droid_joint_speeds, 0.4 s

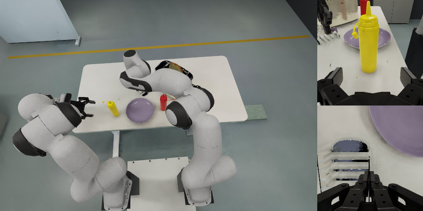R joints 12 35 22 -88 -13 118 132, 598 104 57, -3 0 -100, -66 75 2, 2. L joints 29 20 13 -116 -47 78 105, 427 380 104, 0 -93 -37, -100 0 1, 85. Camera -82 -31 1036, 48 -1 -88, -5 -100 -2

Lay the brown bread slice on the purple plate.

[-0.01, 0.00, 0.01, -0.01, -0.01, 0.00, 0.00, 0.55, 0.00, 0.00, 0.00, 0.00, 0.00, 0.00, 0.00, 0.00]
